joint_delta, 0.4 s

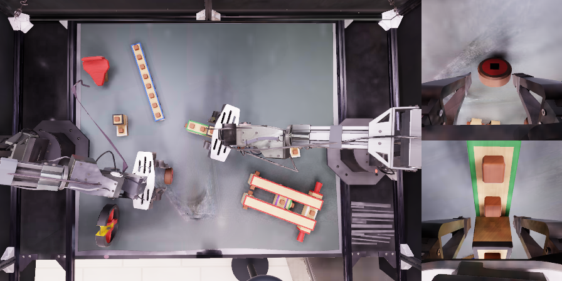R joints -4 16 18 -9 36 -161, 61 -3 53, 11 35 -93, -96 29 0, 53. L joints -16 -2 43 7 30 161, -76 131 54, -3 -33 -94, 100 -8 0, 54. Camera 0 -1 846, 4 -1 -100, -1 -100 1

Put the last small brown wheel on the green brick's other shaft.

R498516495495484508501 L508511490499490506501
